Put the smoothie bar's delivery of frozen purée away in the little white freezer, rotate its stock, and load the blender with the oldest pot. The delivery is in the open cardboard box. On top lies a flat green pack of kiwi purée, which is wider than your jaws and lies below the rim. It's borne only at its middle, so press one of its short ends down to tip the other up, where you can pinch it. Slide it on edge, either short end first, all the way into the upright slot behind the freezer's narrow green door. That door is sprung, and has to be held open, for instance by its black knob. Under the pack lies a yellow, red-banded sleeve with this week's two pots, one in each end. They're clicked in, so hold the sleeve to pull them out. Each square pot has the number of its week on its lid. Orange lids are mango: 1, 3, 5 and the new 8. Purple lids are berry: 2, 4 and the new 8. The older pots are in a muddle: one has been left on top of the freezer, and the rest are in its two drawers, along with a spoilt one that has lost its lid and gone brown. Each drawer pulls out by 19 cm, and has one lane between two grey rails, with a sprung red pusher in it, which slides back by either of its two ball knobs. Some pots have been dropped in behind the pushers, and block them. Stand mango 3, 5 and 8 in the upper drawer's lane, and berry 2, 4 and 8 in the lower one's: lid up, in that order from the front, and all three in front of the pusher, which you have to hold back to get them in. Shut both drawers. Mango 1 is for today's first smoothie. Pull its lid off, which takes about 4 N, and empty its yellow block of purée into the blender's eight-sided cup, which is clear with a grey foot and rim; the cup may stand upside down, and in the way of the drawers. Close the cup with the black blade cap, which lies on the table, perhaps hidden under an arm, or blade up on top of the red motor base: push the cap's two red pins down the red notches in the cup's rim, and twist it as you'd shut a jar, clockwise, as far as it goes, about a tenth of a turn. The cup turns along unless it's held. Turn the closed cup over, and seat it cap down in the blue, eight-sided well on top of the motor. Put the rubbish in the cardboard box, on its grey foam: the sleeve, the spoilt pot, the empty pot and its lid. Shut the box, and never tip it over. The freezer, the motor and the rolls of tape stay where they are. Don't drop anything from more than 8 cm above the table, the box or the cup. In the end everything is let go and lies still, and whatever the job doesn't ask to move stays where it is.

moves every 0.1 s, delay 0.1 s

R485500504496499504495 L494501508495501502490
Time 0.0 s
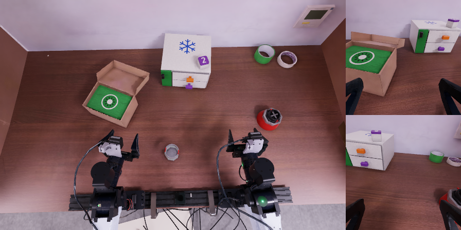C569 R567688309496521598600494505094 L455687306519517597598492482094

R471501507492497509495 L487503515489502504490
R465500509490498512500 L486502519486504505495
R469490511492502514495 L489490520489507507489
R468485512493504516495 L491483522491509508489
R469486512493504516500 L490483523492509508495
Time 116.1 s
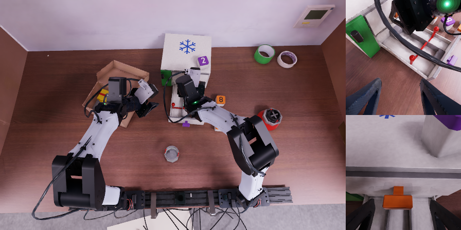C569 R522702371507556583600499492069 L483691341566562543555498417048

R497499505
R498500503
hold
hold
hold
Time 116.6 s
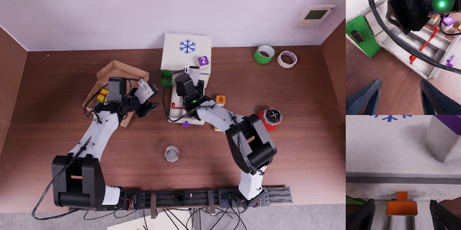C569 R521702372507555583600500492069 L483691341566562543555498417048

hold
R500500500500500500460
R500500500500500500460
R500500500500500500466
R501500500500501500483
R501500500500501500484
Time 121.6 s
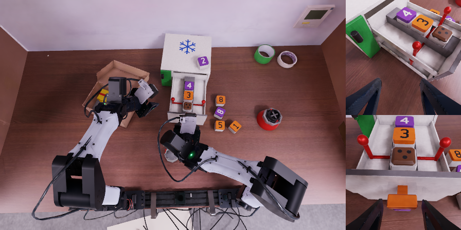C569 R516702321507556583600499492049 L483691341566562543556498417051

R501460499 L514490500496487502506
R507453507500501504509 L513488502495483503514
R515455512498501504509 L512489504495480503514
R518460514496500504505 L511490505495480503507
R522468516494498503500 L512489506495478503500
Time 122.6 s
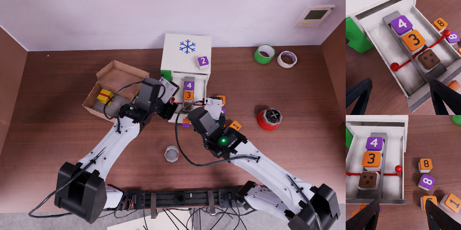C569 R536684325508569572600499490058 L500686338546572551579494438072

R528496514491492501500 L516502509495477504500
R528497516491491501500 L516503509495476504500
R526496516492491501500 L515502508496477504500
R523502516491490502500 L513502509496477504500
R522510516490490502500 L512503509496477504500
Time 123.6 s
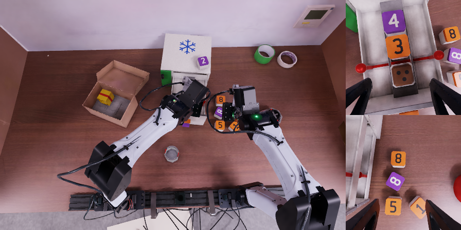C569 R560691331502584554600499498058 L517690337515585551597497477072

R497495509 L501517509501487503500
R498496508 L498514509502490502500
R499498506 L498512508502493502500
R500499504 L498512508502495502500
R500499502 L496516506501496503500
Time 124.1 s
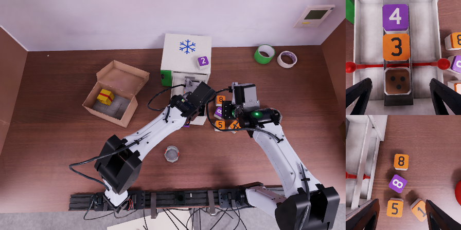C569 R559690333500584554600500500058 L518694339509585552599496488072

L495519505500497504500
L493522504500497505500
L492524503499497505500
L491522502499497506500
L491519501499497506500
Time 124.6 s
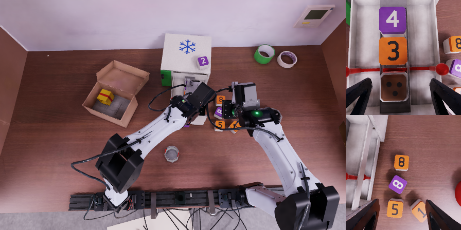C569 R559690334500584554600500501058 L519696340510584553599495489072

L492516501499497505500
L492515502499497505500
L492515502499497505500
L493515501499497505500
L494513501499498504500
L495508500
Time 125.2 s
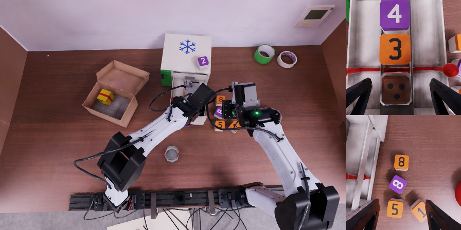C569 R559690334500584554600500501058 L518699340507585553599498490072

L497502501
L499500501
hold
hold
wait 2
L501500500500500500460
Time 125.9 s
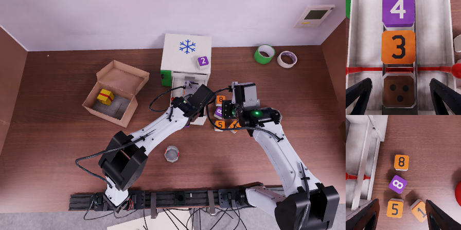C569 R559690334500584554600500501058 L517700340505585553600500491072

L501500500500500500460
L500500500500500500469
L501500500500500499481
L501500499500500499482
L501500499500500500482
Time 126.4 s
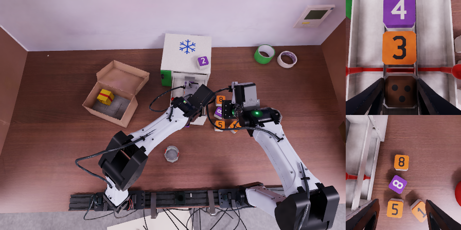C569 R559690334500584554600500501058 L517700340505585553600500491039

L502485501501500498490
L503470503503500496490
L505463504504500496490
L505449505505501495490
L503439505505501494490
L503441505506501494490
R487498505500501500508 L493447506506503493490
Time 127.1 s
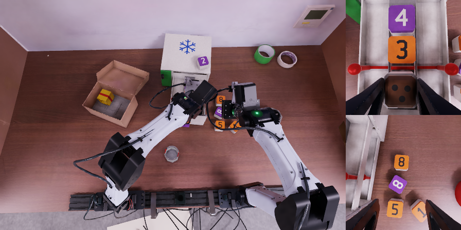C569 R559690334500584554600500501058 L517694340503586552600501492039

R473495511499502500508 L481454507505504494490
R462493515499503500500 L471457507504505496490
R473495511500504500500 L477465504504505498490
R476496511500506500505 L474474501502507499490
R473496512499506500505 L467482499501509500490
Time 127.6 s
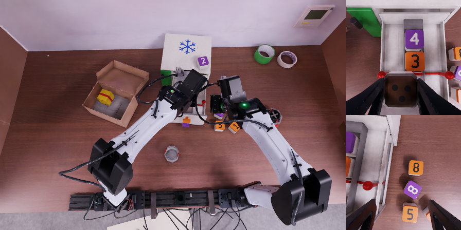C569 R549689338499586552600501501067 L510683344507584554600497491039

R464495516500506500500 L458483502500509500490
R463499516500506500500 L456480504502510499490
R464502516500507500500 L460479504503511499490
R464504515499507499500 L461482502502511499490
R466507515500507499500 L462483502502511499490
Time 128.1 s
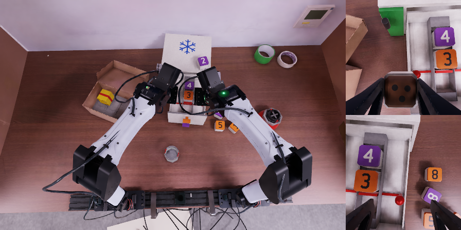C569 R534688345500587549600501498071 L492683346508585551599498487039

R467508515501506499500 L462484503502511499490
R469510513500506499500 L462484503503511499490
R476513511500505499500 L463483502503511499490
R482516508501505499500 L463483502503512499490
R487517507501504499500 L464483502503512499490
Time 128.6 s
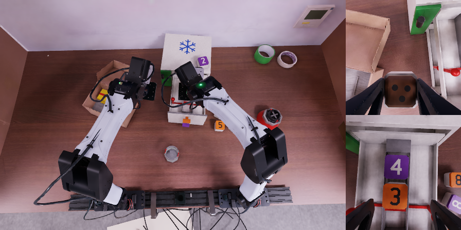C569 R521692351502588547600501493071 L473683350510587549598498482039

R491518507502503499500 L464486501503512500490
R495520506502503500500 L465488501503512500490
R499522503 L466489502504512500490
R502521498499502498500 L467495503503513500490
R505521494497501496500 L468501504502513500490
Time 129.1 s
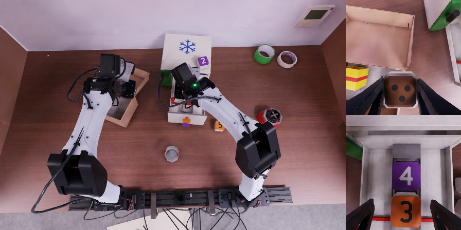C569 R518697354501587550599504491071 L455683352512587548597499477039

R505516494498501496500 L470507505501513500490
R505514494498501497500 L472515505501513499490
R505514494498501497500 L474518506502512499490
R504513495499501497500 L484512505503511499490
R503510496499501497500 L495519501501509499490
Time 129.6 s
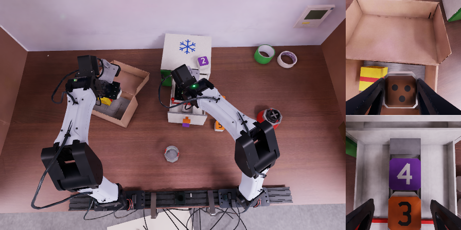C569 R518699354502587548600503490071 L440690354515588546595499470039

R502505498 L503525500502508499490
R500503499 L504530499501506498490
R499502498 L504530497500505498490
R499502498 L503524498500504498490
R498501499 L503513498501504498490
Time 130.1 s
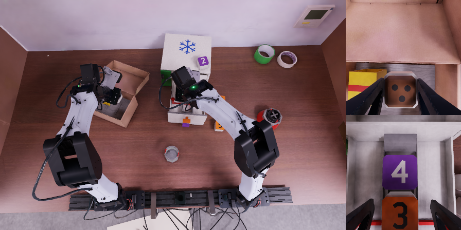C569 R519701353505588548599500489071 L439702354517587546594500465039

L503509500501504498490
L503508502502503498490
L503509502501503498490
L504509500500503497490
L504507501501503498490
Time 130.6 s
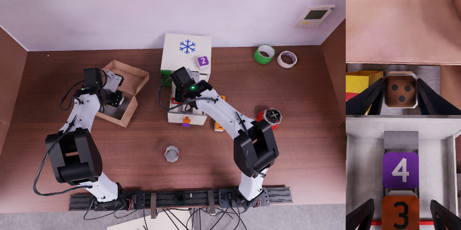C569 R519702353505588548599500490071 L439707354517587545594500465039

L504505502502503498490
R500498500 L504506501501503498490
L504505501501504498490
L504503500501503498490
L504499500501503498490
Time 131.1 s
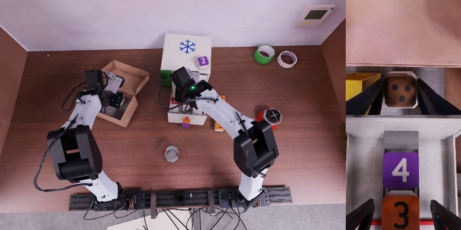C569 R519702353505588548599500490071 L439711355517587545594500465039

L504497500501503498490
L504497501501503498490
L504497501501503498490
L503497501501503498490
L502497501501503499490
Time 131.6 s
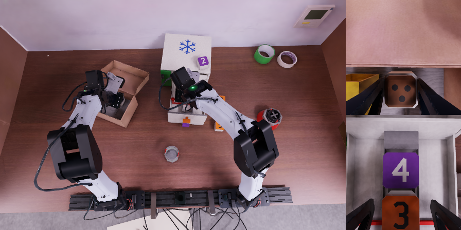C569 R519702353505588548599500490071 L439711354518587545593499464039

L501497501
L500498501
L499498501
L498498501
L498498501
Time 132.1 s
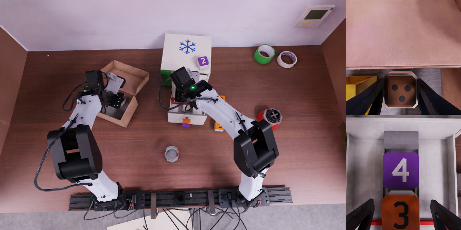C569 R519702353505588548599500490071 L440711354520587545592499461039

L499498502
L500498502
L500498502
L500498502
L500498502
L500498502
L500498502
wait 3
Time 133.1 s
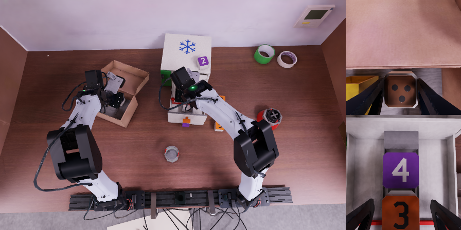C569 R519702353505588548599500490071 L440710355520587546592499462039

hold
R500499500500500500460 L500500500500499500514
R500499500500500500460 L500500500500499500510
R499499500500500500470 L500500500500499500506
R502499501500501500481
R502499501501501500481
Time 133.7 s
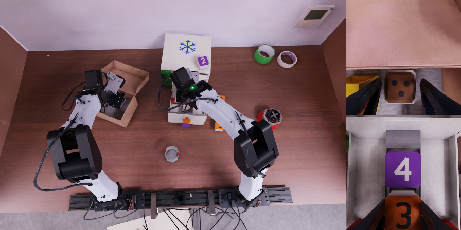C569 R518702353504588548600501490040 L440710355520587546592499462048

R502499501501501500481
R502499501
R500480504503501501490 L498482504503500500500
R498461506505501503490 L498463508506500501500
R500444507506500504490 L498448508507500501500
R503432508508500504490 L499437505507500501500
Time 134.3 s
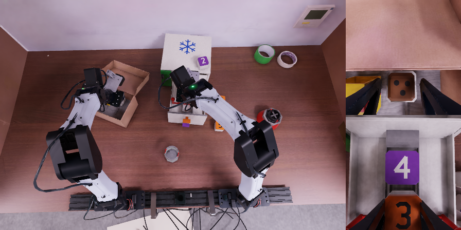C569 R519698352504589546599500490040 L440707356520587546592499462048

R516442508508500503490 L503442502507501501500
R528458509506500502490 L506451500507503500500
R535474507 L507465497505503499500
R537485505 L517479493505507497500
R536491502499497500490 L527485491507511496500
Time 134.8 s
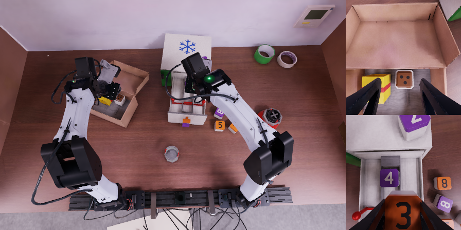C569 R528681354504585552599503487040 L440691356520585549592501462048

R539496500498496500490 L536490487508515495500
R540505500498496499490 L542497482507518494500
R538512499498496499490 L544502479506520493500
R532513500498495500490 L541503480505519493500
R528520500498495500490 L540502480506519493500
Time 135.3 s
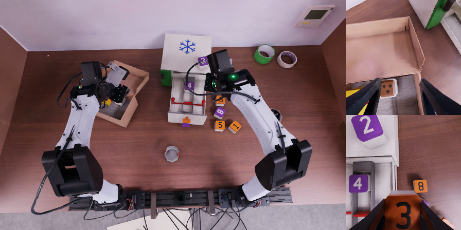C569 R546681354506586551599501486040 L451689354533579552586499448048

R526525501499495500490 L540501480507519493500
R526529499498495500490 L541501479506519493500
R525532499498495500490 L541501479506518493500
R524532499498495501490 L540501479506518494500
R524533499499495501490 L539501478506518494500
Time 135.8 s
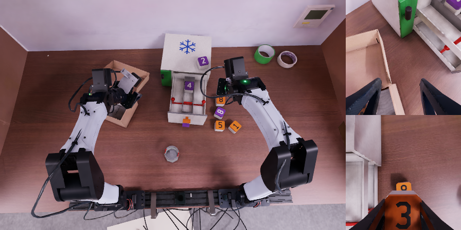C569 R559692355507587549599500486040 L465690349548572550574497433048

R515523499499496501490 L529500481505514495500
R515524499499496501490 L529500481505514495500
R517527501499496501490 L532500480506516494500
R522536499498496501490 L537501478506518494500
R516530498497496500490 L528501480504514495500
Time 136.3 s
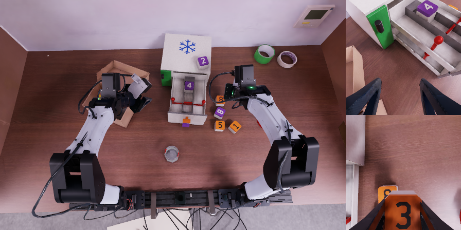C569 R568701355507586551599500487040 L476691346560565546562498422048

R510533498496496501490 L517500484503510496500
R507536499496496501490 L508499488502506498500
R507539498495496501490 L506499489502505498500
R507538496494497501490 L505500489502504499500
R503532497496497502490 L505500489501504499500
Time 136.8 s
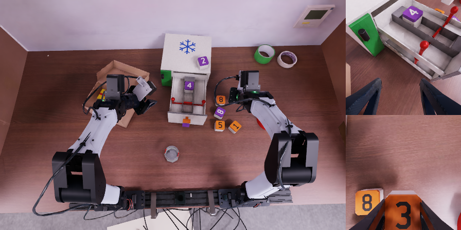C569 R574709355508586551599499487040 L481691344565563543557497418048

R500528498497497502490 L504499492501503499500
R499527497496497502490 L503499495
R498526497496497502490 L502500497
R499526497496498502490
R499525497496498502490
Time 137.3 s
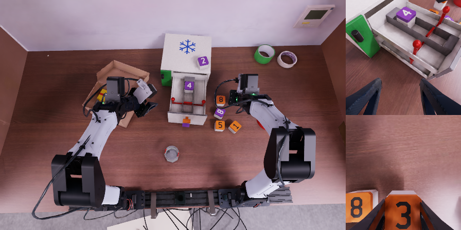C569 R575714355507586551599499488040 L482691341567561542554498416048

R499525497496498501490
R499522497496498501490
R498520496496498502490
R498517497497498502490
R499517497497498502490
